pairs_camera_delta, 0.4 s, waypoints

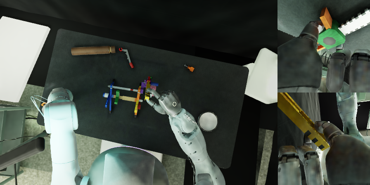R 37 6 1004, -81 -41 42, -13 82 55, 16, tips -46 -83 196, -44 -107 196, -27 -79 96, -7 -82 91, 12 -87 82. L -496 88 1271, -6 1 100, -51 86 -4, 41, tips -54 70 196, -54 123 197, -26 78 96, -7 82 92, 11 86 82. Camera 1287, 0 -4 -100

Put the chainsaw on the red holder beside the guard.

R: position x=+0 y=+0 z=+0 rotation rx=-0.1 ry=+0.0 rz=+0.0 grip=-16 thumb thumb_x=+0 thumb_y=+0 thumb_z=+0 middle middle_x=+0 middle_y=+0 middle_z=+0 ring ring_x=+0 ring_y=+0 ring_z=+0 | L: position x=+0 y=-2 z=-36 grip=-41 index index_x=+0 index_y=+0 index_z=+0 middle middle_x=+0 middle_y=+0 middle_z=+0 ring ring_x=+0 ring_y=+0 ring_z=+0
